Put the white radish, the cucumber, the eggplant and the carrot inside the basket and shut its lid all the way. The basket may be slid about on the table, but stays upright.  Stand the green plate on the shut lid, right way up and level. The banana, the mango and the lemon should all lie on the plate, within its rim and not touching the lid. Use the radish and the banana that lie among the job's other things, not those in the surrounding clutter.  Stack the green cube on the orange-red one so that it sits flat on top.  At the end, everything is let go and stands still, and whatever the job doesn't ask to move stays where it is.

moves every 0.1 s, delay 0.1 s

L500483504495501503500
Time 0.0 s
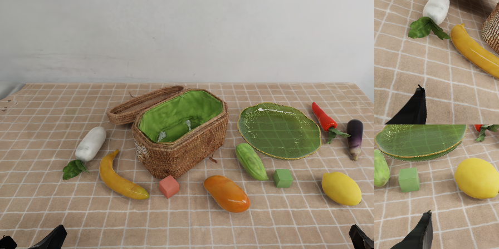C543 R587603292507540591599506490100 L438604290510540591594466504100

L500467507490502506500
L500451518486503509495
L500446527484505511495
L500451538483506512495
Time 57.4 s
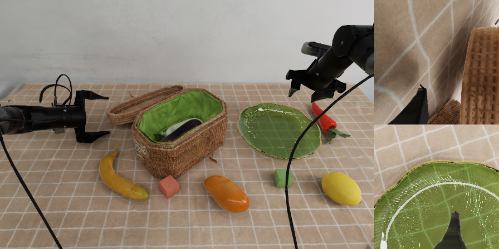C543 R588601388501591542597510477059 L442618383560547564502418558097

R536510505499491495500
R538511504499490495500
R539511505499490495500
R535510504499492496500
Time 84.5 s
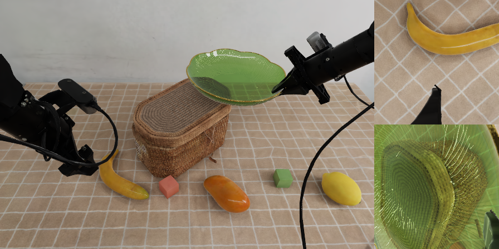C543 R550582365442576531568565467007 L449592321517595527578504438076

R470494499501500500495 L504503503496490494500
R467496499501500500495 L504504504495489494500
R463497498500501500495 L504505505494488494500
R471497499 L504504503495491495500
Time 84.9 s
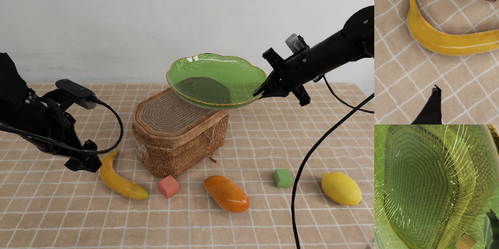C543 R537582361442577526569564467007 L449593322518595524586496449076

R470497497501501500495 L504504503495490494500
R468497496502500500495 L504504504495488494500
R466498495502501500495 L504504505494486493500
R470504495 L504505506492483493500
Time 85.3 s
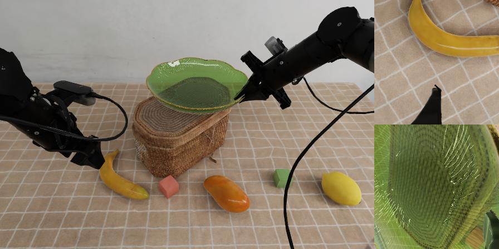C543 R528583359442578524570563467007 L450594323520596522591491459076

R478509497502501501495 L504507506491481492500
R490513501503502501495 L505508506490479491500
R497514504503502501495 L504508507490479491500
R499506506504502501495 L504507507490479491495
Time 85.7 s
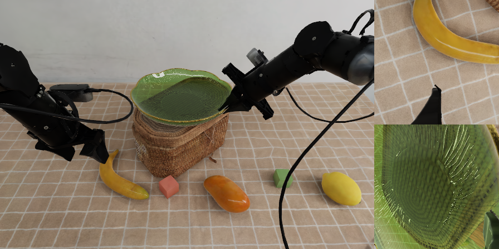C543 R522589356442578524571563468007 L450597325522596517597481482076

R501502505503502501495 L504507507490479492495
R502500504501502500521 L504508507489478492500
R502500503501502500521 L504508507489478492500
R502500503501502500515 L504508507489478492500
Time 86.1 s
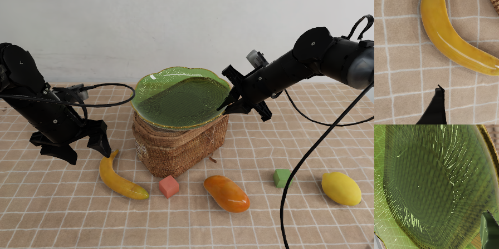C543 R521589357441577525570564468025 L451600327525596512596474509072

R502500503 L504508507489478493500
R502499502 L504508507489478493500
R501499502 L504509507489478493500
L503509506489479493500
